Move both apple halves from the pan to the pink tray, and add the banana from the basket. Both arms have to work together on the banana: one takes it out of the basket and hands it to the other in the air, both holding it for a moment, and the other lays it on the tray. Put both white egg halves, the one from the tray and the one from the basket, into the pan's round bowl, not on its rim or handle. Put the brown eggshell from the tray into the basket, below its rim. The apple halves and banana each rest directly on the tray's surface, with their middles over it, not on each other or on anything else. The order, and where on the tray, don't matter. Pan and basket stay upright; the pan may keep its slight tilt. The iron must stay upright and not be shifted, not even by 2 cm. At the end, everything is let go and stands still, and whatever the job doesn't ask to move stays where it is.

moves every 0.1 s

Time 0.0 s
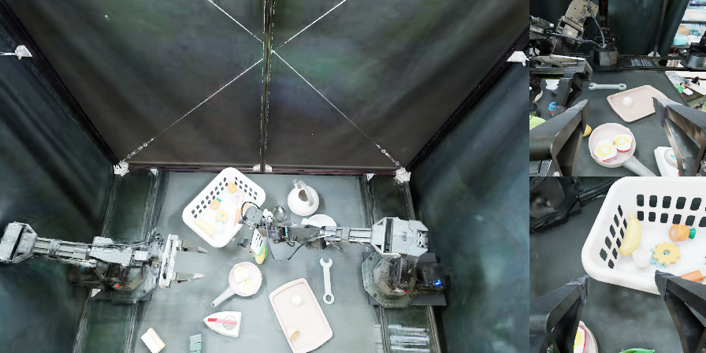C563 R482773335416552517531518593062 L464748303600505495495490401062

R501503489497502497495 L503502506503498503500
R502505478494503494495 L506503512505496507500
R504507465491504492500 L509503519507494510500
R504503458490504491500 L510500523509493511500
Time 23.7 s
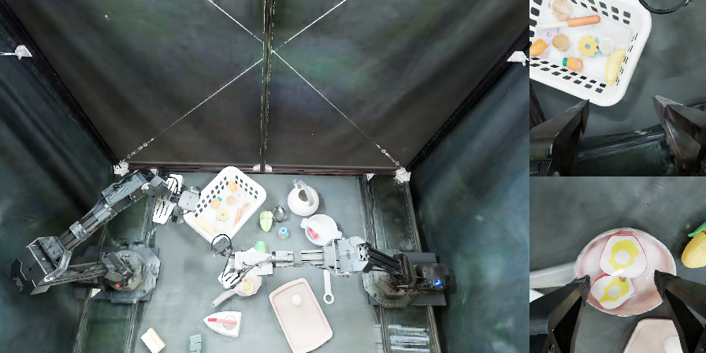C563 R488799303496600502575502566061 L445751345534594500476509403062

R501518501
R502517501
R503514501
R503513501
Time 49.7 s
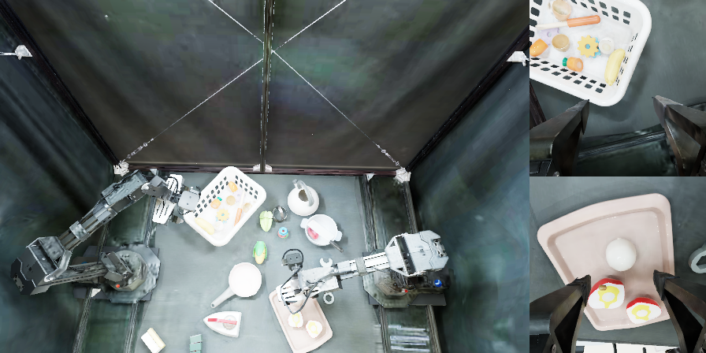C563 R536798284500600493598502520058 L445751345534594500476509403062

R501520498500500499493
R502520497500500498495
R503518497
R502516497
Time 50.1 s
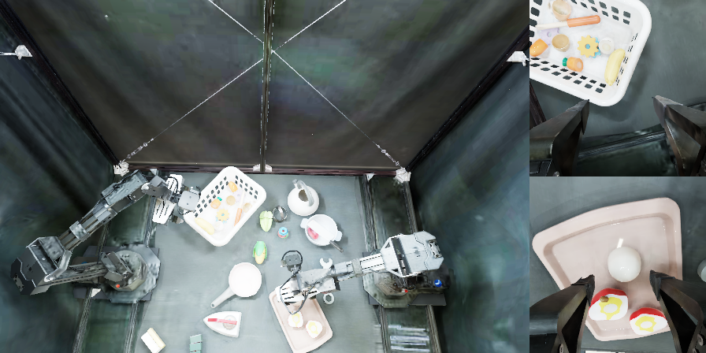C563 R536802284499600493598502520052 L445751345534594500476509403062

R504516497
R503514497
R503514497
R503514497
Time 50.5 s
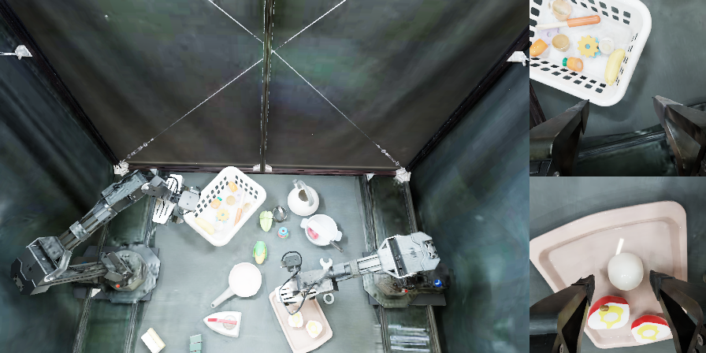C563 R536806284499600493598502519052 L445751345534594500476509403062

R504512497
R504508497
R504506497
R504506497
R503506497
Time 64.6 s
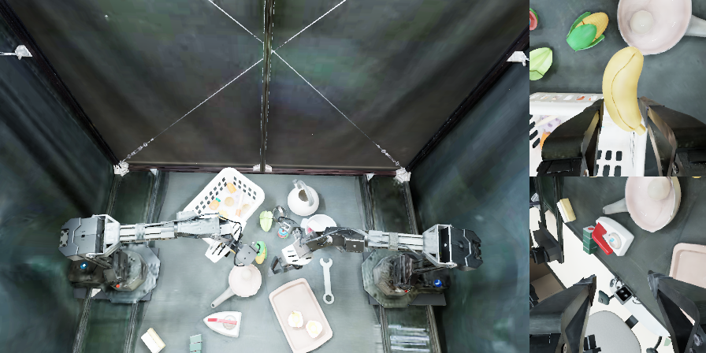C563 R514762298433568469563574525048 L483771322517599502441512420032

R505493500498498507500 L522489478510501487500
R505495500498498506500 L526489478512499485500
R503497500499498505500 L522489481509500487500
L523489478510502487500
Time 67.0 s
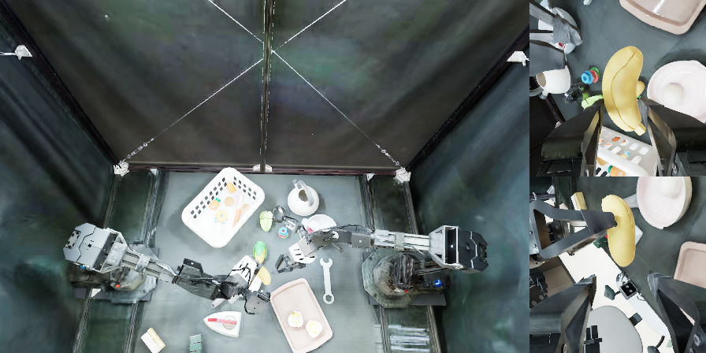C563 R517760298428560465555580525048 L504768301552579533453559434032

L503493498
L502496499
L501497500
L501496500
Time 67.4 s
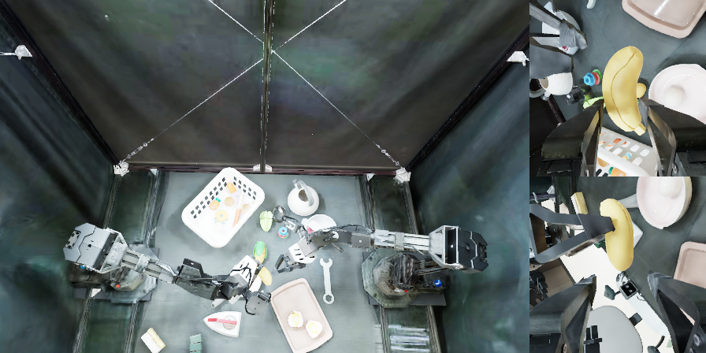C563 R517760298428560465555580525048 L505767301553578533454559434032

hold
hold
R493507498501501503500
R488512496502502505500
R490514495501502504500
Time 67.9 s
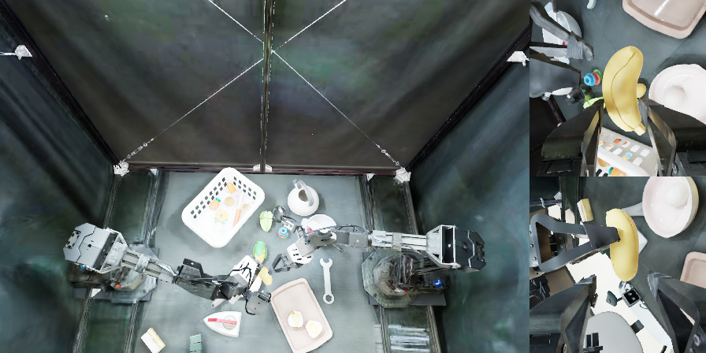C563 R513761299425557468551582525048 L505767301553578533454559434032

R493515492
R494513493
R495513492
R495510492
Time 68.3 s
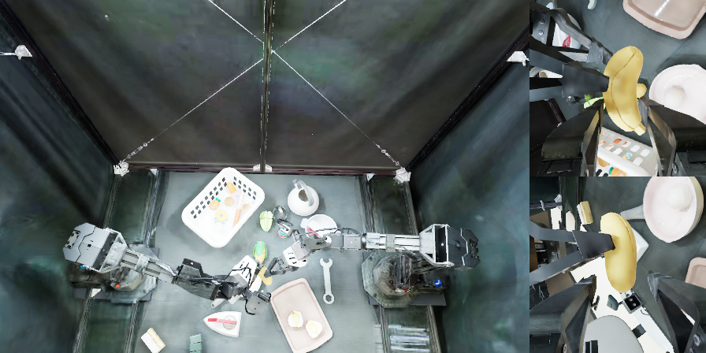C563 R511765297424557468551582524048 L505766301553578533454559433032

R497507493
R496505495
R495504495
R494505494
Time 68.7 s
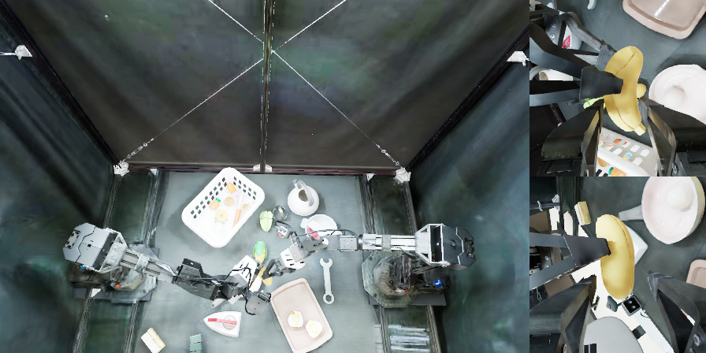C563 R509767297424557468552582524048 L505766301553578533454559433032

R496504494
R498502495
R499499495
R500499496
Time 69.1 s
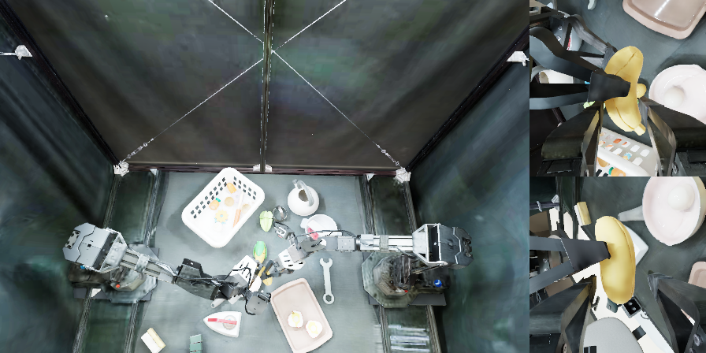C563 R508767296424557468552582524048 L505766301553578533454559433032

R500499496
R501500497
R501500498
hold
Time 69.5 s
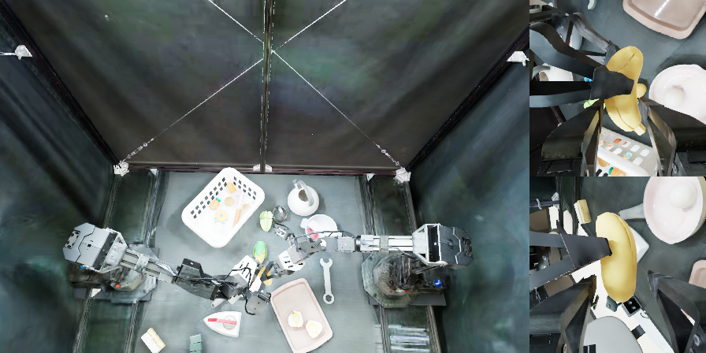C563 R508767295424557468551582525048 L505766301553578533454559433032

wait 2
R501500499500500500494
R500500499500500500494
R500499500500500500488
R500499501500500500488
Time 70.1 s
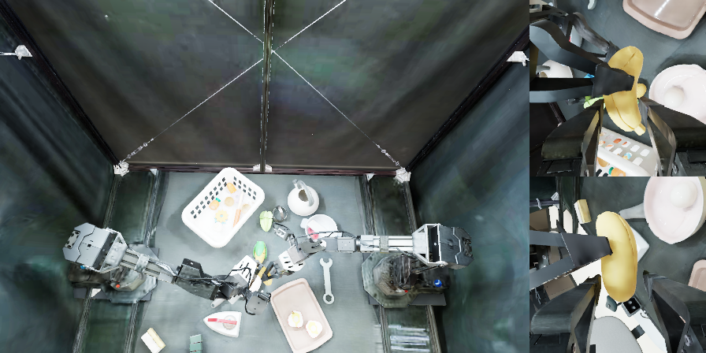C563 R508767295424557468551582525039 L505766301553578533454559433032

R500500501500500500488
R501500500500500500488
R500500501500500500488
R501500501500500500494
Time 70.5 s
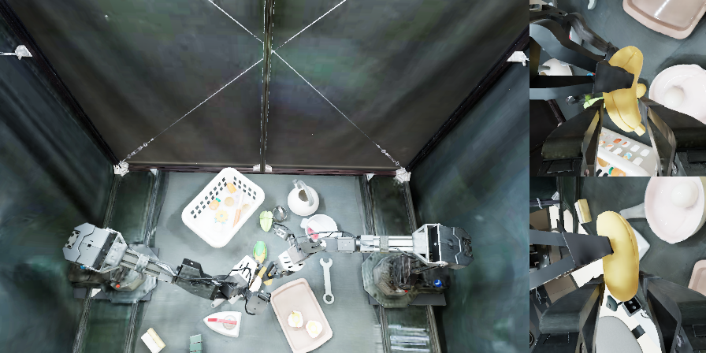C563 R508767295424557468551582525031 L505766301553578533454559433032

R500501501500500500494
R501501500500500500494
R501500500500500500504
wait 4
L500500500500500500516
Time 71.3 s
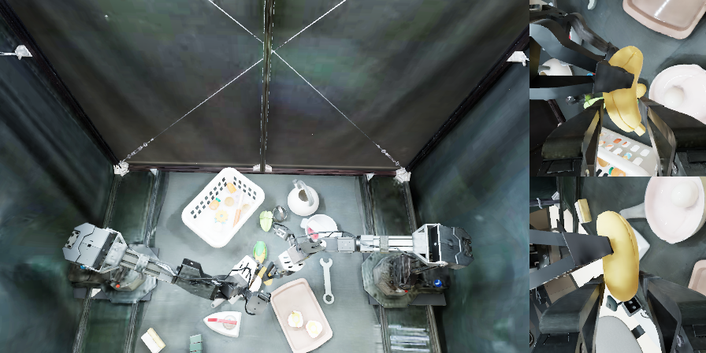C563 R508767295424557467551582525031 L505766301553578533454559433034

L500500500500500500516
L500500500500500500511
hold
R504504499503497499500 L491491497
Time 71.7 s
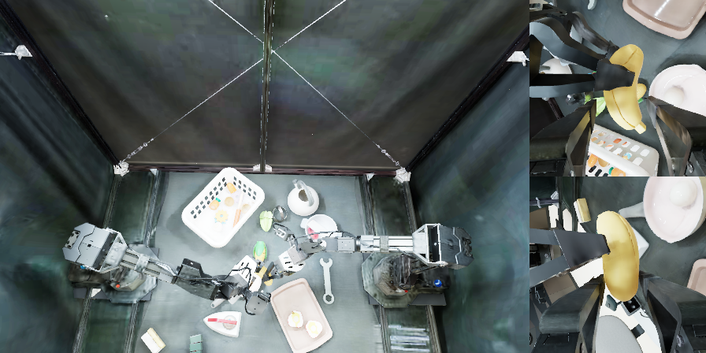C563 R508768295425557467551582525031 L504766301553578533454559433047

R509509497506494499500 L483480494
R514514496508490498500 L475484504497503505500
R516517495509488497500 L471495516494507509500
R514514495507490497500 L473503522494505510500
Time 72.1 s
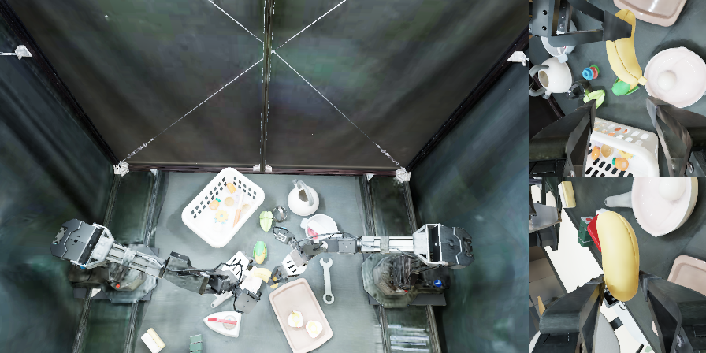C563 R513772293431562464549578539031 L497760302551582527447554435047

R514515496507491497500 L476512530493503510500
R514515497508490497500 L478519529492505512500
R514515497508490497500 L479521531492505511500
R515516496509490497500 L479522532492504511500
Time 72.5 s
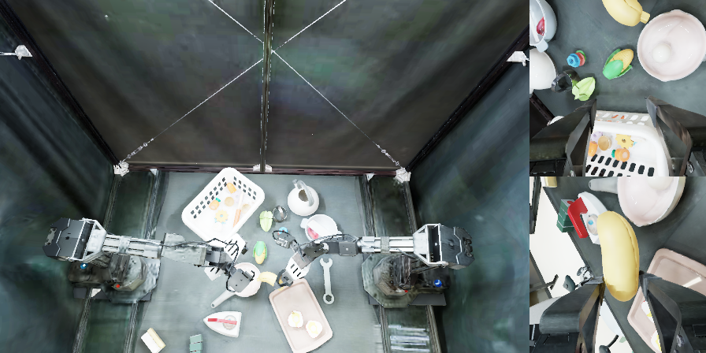C563 R518777292437568462547572552031 L490764313542589517436542436047

R516517495509489497500 L478524531492505512500
R515516494508489497500 L479522528492505512500
R516517493508489497500 L478523529491505512500
R516518492508488496500 L477525530491506513500
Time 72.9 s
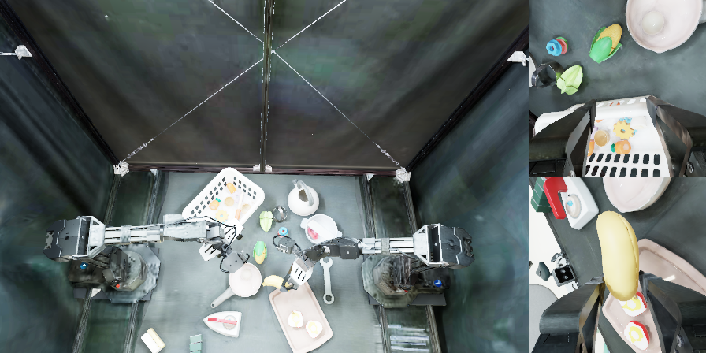C563 R523783290444574462541564565031 L484768324532594507425530440047

R515517492508489497500 L478526529491505513500
R516517493508489496500 L479525528491505513500
R517519493509489496500 L479524529491506513500
R516519493508489496500 L482521528491505512500
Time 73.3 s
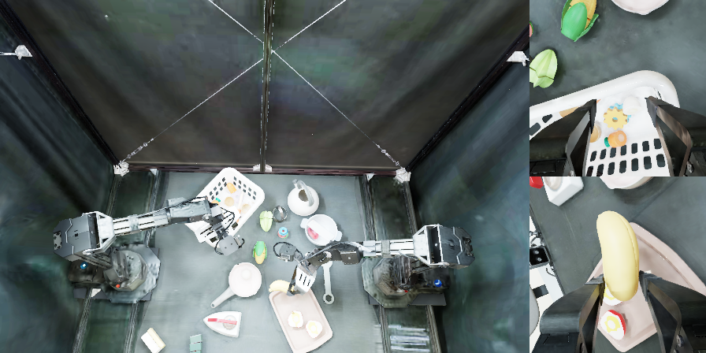C563 R529788288452580463533555576031 L476775334518598496417513445047

R516519493508489496500 L482521529491505512500
R516519494509489496500 L482521530491506512500
R516520494508489496500 L483519529491505512500
R514520494508490496500 L484525523492504510500
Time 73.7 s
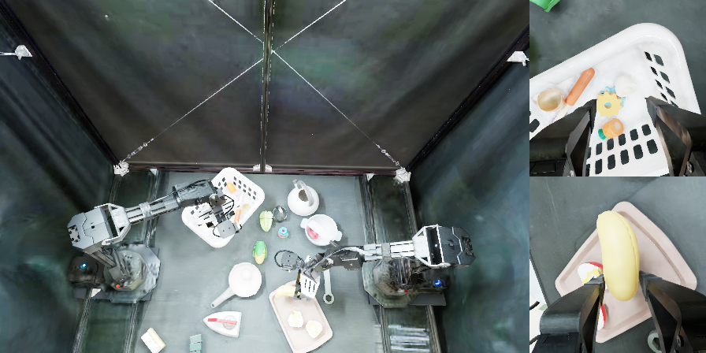C563 R534793286459585466524546585031 L470780345504599487413498451047

R514519495507491496500 L486528517493504508500
R512517496506493497500 L489528512494504507500
R510514496505495497500 L492523508495502506500
R506515497503497498500 L495520504497501504500
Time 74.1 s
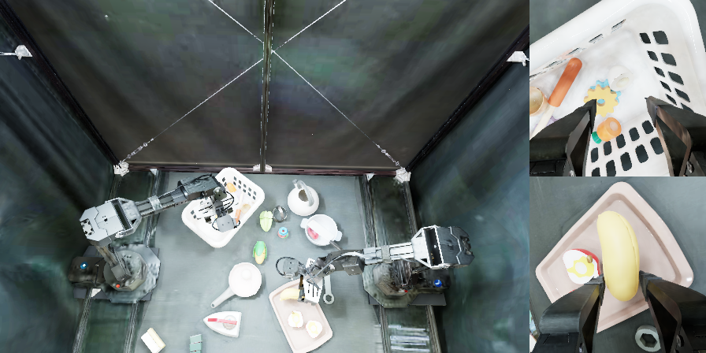C563 R537797285464588468517540590031 L467787349497598483411490455047

R504516497501498498500 L497519499497501502500
R503516499 L497518497
R502514499500500498500 L496518496498500502500
R502512499 L495516495497499502500
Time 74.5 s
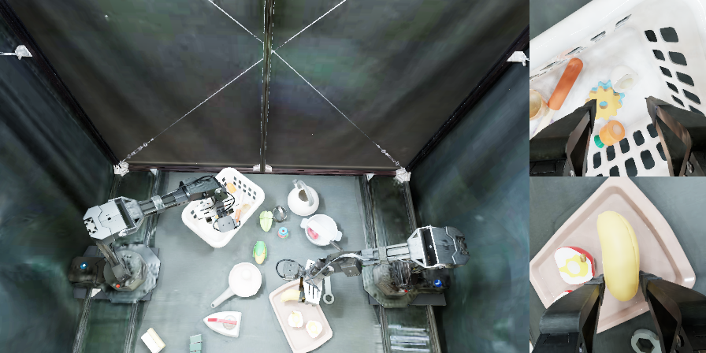C563 R538800285465588469516539591031 L467791350497599483411490456047

R502512499 L494513496497499502500
R501512498 L494510495497499502500
R502513499 L494510495497500502500
R502512499 L494509495497500503500
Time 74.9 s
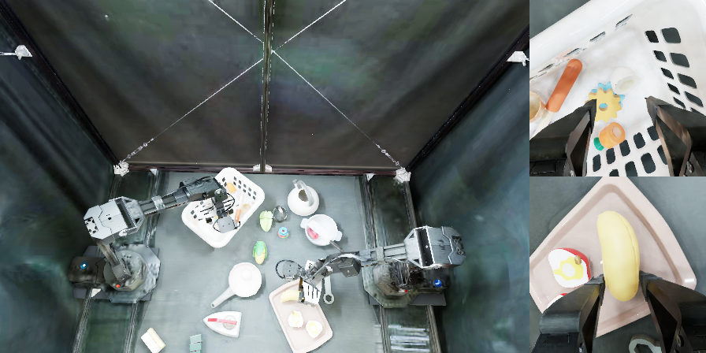C563 R538803285465588469516538591031 L467792350497599483411490456047

R501509499 L495508496497500502500
R502507499 L496507497
R502506499 L498504498
R502505499 L498503498
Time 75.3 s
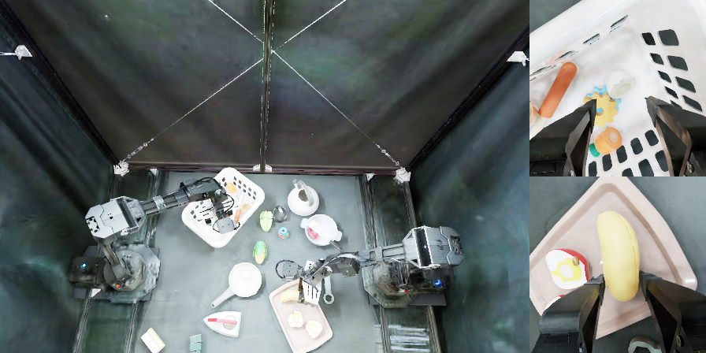C563 R538804285465588469516539591031 L466794349496598481411487456047

R502505498
R502505499
R502504499
R501502499
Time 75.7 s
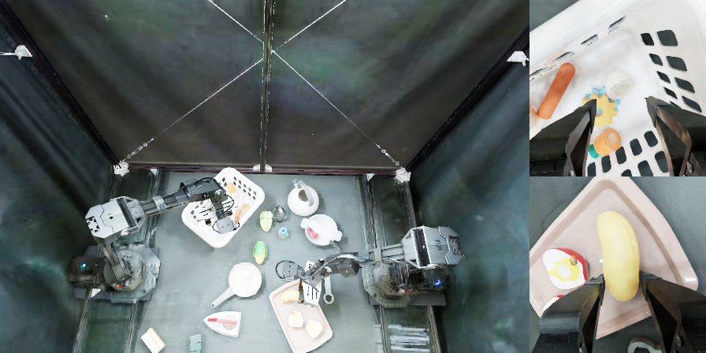C563 R538805285466589469516538591031 L466794349495598480411487456047

hold
hold
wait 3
R500500500500500500521 L500502500500504500507
R500500500501499500521 L499506499500508500507
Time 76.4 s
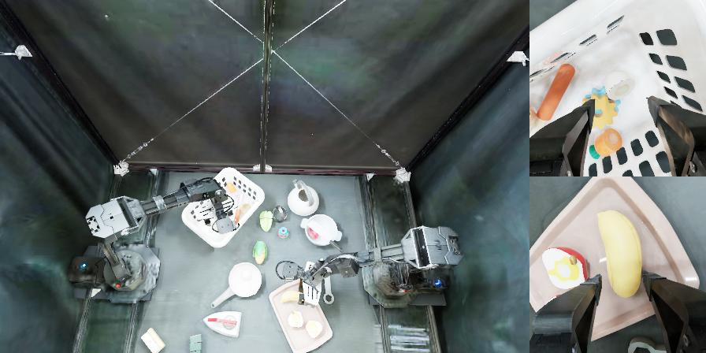C563 R539805285466589469516538591044 L466795349495598480410487459052

R500500500500500500513 L499512498500511500500
L499518497500514499500
R503490504 L498522496500510500500
R507480507 L499523494500505500500
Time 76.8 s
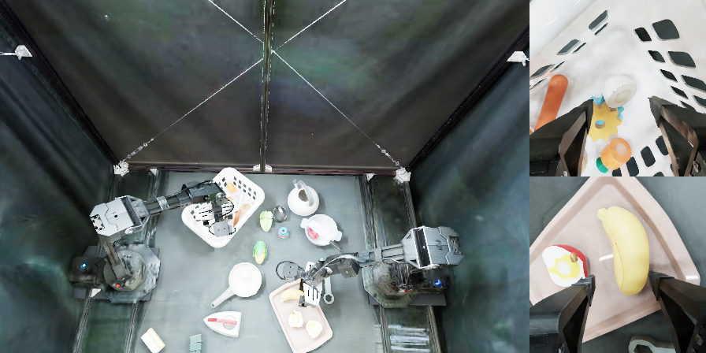C563 R539805284467589469516538591051 L465800349493598480405488470054

R510468510 L500519494
R513463514 L501514495
R512467513 L501510495
R514467509 L501506496
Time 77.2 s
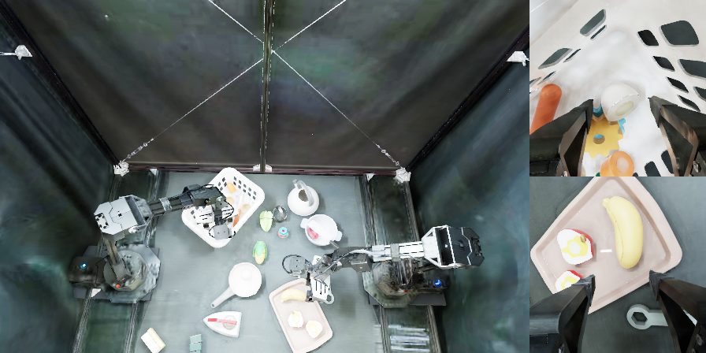C563 R544793287467589468516538591051 L464806348493598481405488471054

R516465505 L502502496
R516466503 L501501497
R514471500 L501500496
R511476499 L501500496
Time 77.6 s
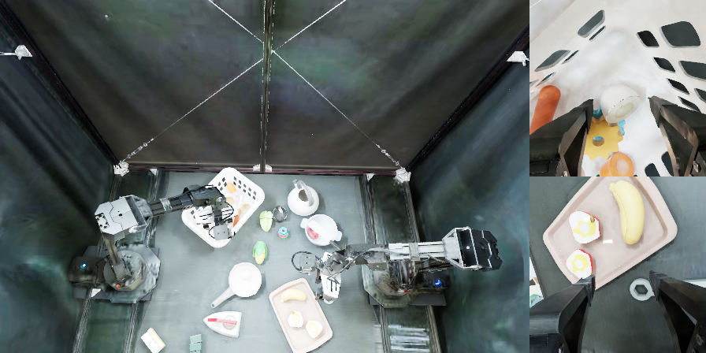C563 R551783288467589469517538591051 L464806348493598480405487471054

R509479497 L502500497
R507482496 L501500498
R505485495
R502488497
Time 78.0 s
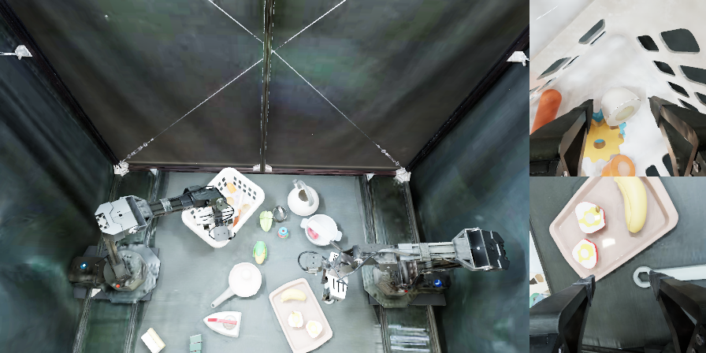C563 R554779287467589469517538591051 L465806347493598481405487472054

R500489497
R501490497
R501489496
R501489497
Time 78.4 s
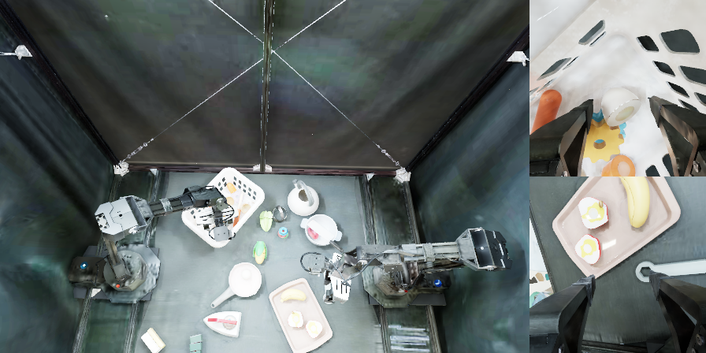C563 R556777285467589469517538591051 L465806347493598481405487472054

R501489496
R500491498
R498492499
R496493500
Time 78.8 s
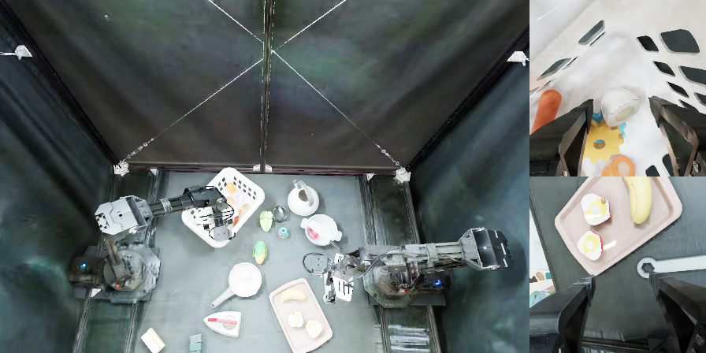C563 R557776285467589469517538591051 L465806347493598481405487472054

R496494500
R496495499
R496495500
R496496500
R498497500
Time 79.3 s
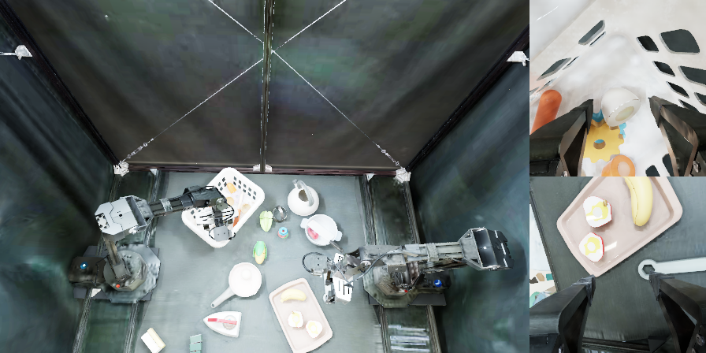C563 R557775285466589469516538591051 L465806347493598481405487472054

R499498500
hold
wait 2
L500499500500500500494
L501499501501500500494
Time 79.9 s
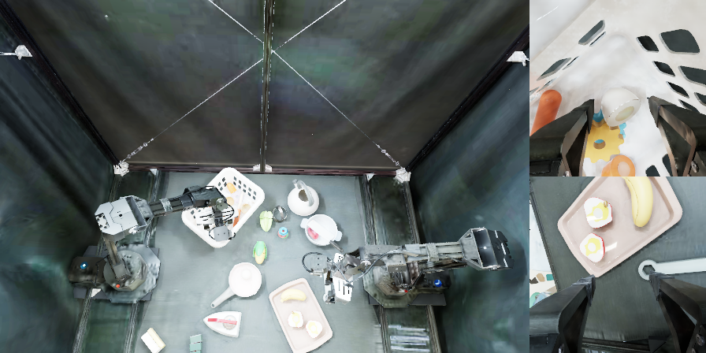C563 R556775285466589469516538591051 L465806347493598481405487472051

L500500500500500500488
L500500500500500500488
L500500500500500500488
L500500500500500500488
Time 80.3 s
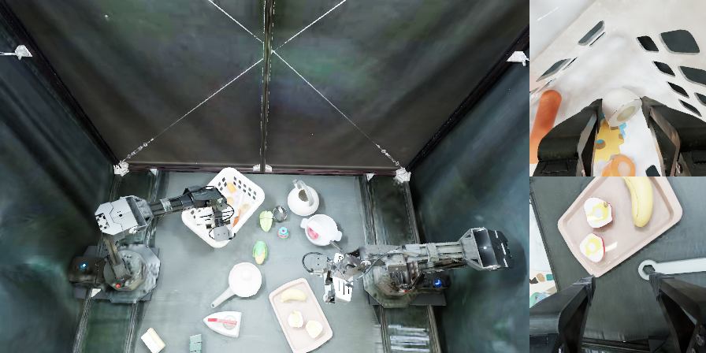C563 R556775285466589469516538591051 L465806347493598481405487472036

L501499501500500500488
L501499501500500500488
L501500501500500500494
L501500501500500500494
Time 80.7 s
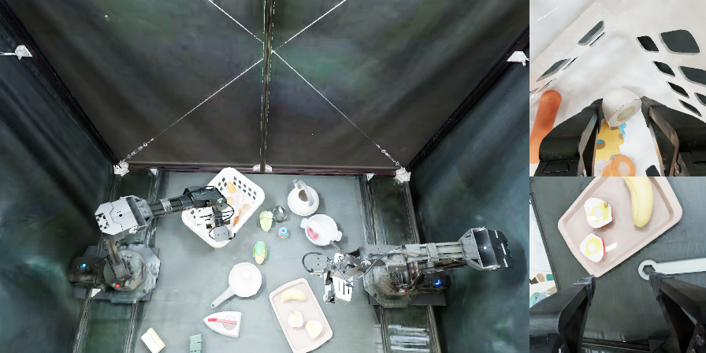C563 R556775285466589469516538591051 L465806347493598481405487472035

L501500500500500500494
L500500500500500500504
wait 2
L501486500
L501472500
L502452499
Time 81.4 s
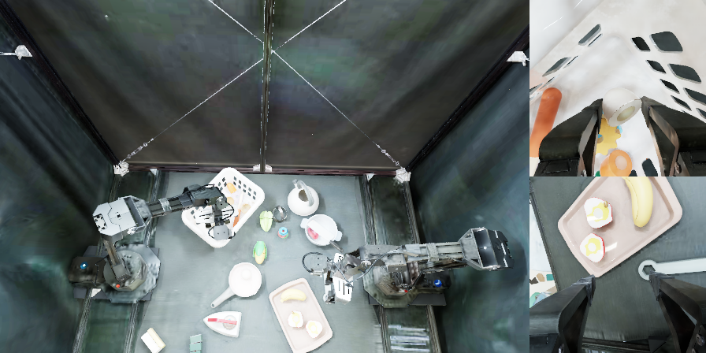C563 R556775285466589469516538591051 L464801347491598480405486472035

L503438498
L508434488503499499500
L512435480504498499500
L517452471505499499500
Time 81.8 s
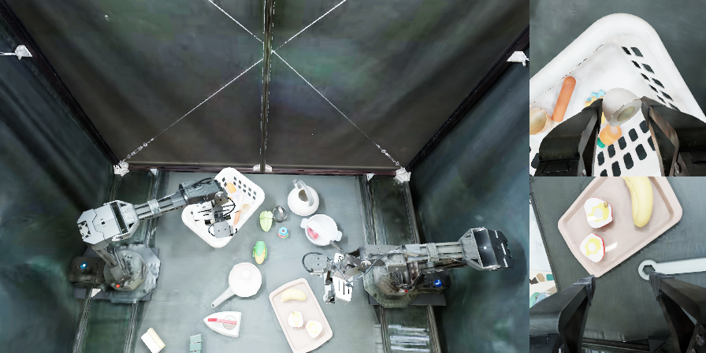C563 R556775285466589469516538591051 L466783344492598482406486470035

L519468468505499499500
L519478467505498499500
L513485478503499499500
L514491478504499499500
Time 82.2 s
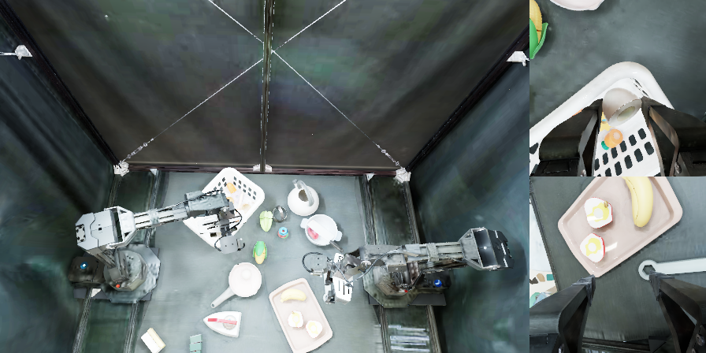C563 R556775285466589469516538591051 L473775332491599487406487467035

L516496475504498499500
L520499467505498499500
L516501475503499499500
L516505476503499499500
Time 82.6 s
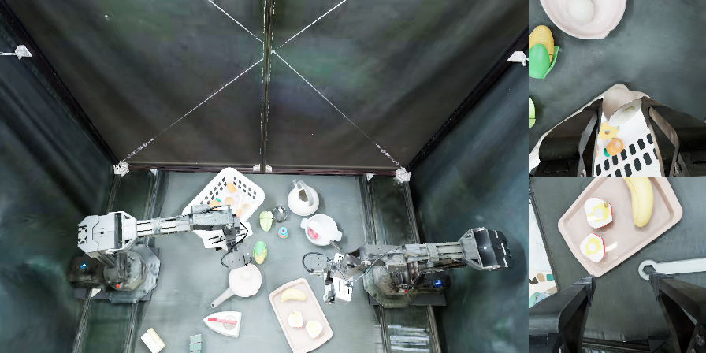C563 R556775285466589469516538591051 L478775322491599491407488465035

L518508475504497499500
L521510468505498500500
L516508474503500500500
L516508476503499499500
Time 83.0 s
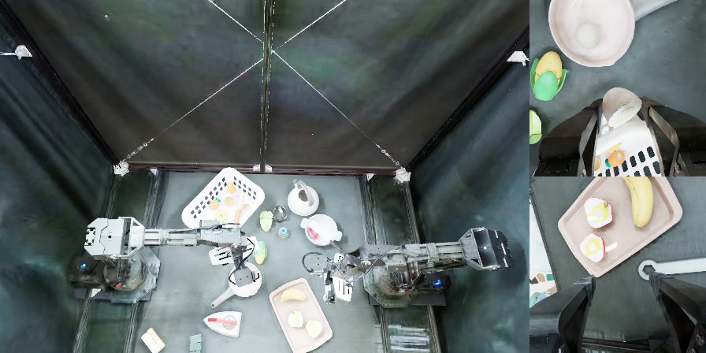C563 R556775285466589469516538591051 L483778312490599495408489462035

L518508475504497499500
L521510469505497500500
L517507475503500499500
L514513478503500499500
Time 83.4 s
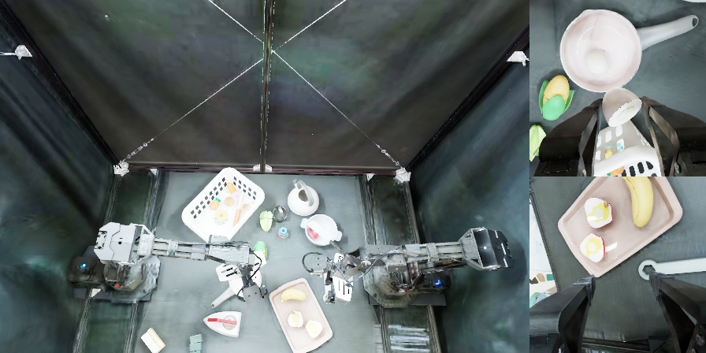C563 R556775285466589469516538591051 L488782302490599499409490459035

L515518479504498499500
L517524475504497499500
L512529479
L507531491
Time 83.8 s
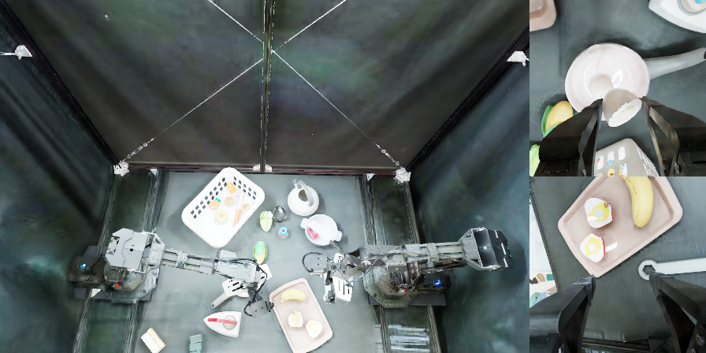C563 R556775285466589469516538591051 L493790295490600502410492457035

L502531499
L498527502
L497522502
L496519502
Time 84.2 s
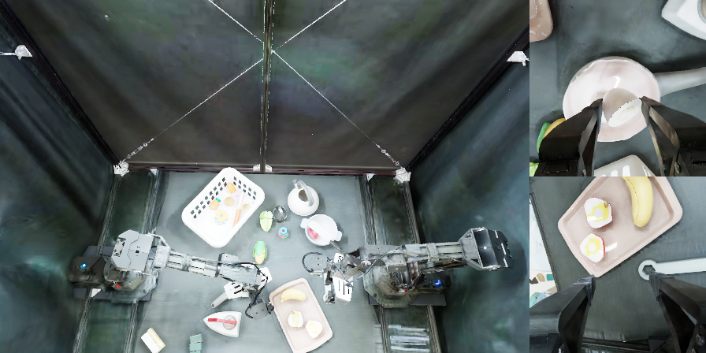C563 R556775285466589469516538591051 L493799294491600502410493457035

L497516502
L497514502
L497511503
L497510503
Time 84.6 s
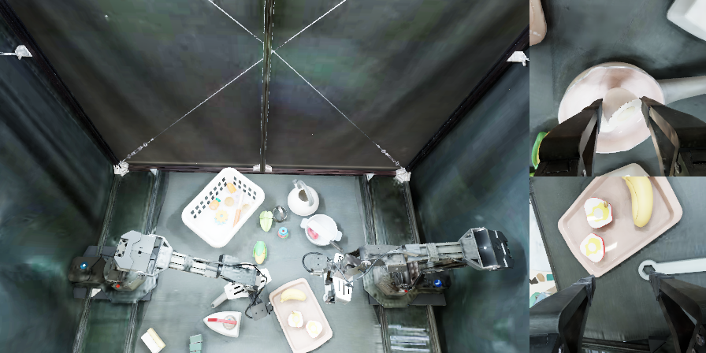C563 R556775285466589469516538591051 L493803294491600502410493457035

L497510502
L497511502
L497510502
L497507502
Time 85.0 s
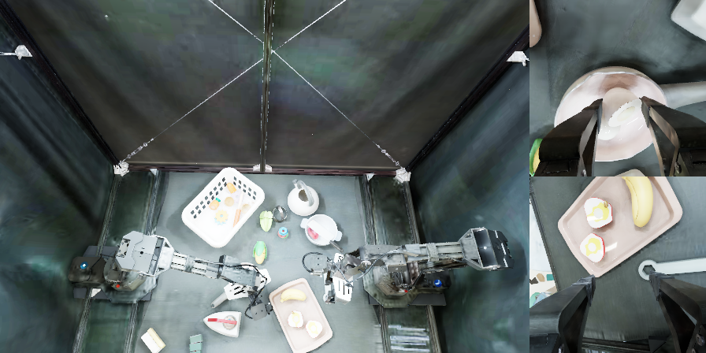C563 R556775285466589469516538591051 L493805294491600502410493457035

L497504502
L498503502
L498502502
L497503502
L497502502
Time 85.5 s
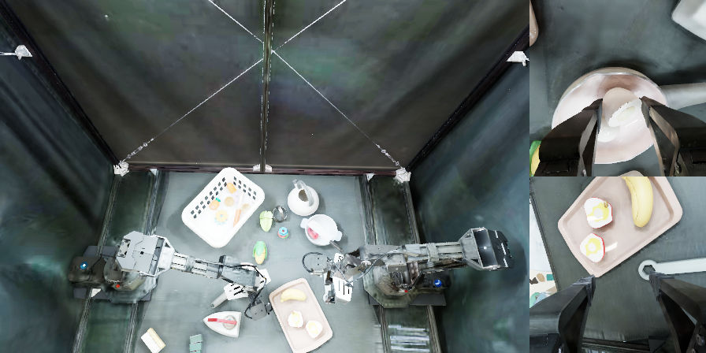C563 R556775285466589469516538591051 L493806294491600503410493457035

L499501502
L499499502
hold
hold
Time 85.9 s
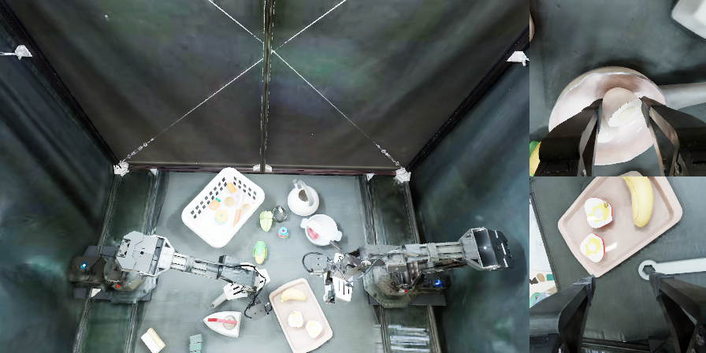C563 R556775285466589469516538591051 L492806295491600503410493457035

hold
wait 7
L501499500500500500518
L501499500500500500518
L500499500500500500512
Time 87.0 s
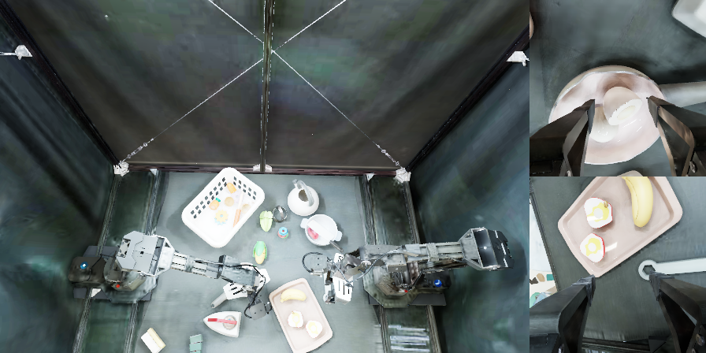C563 R556775285466589469516538591051 L492806295491600503410493457051

hold
hold
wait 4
L502488499
L502478499
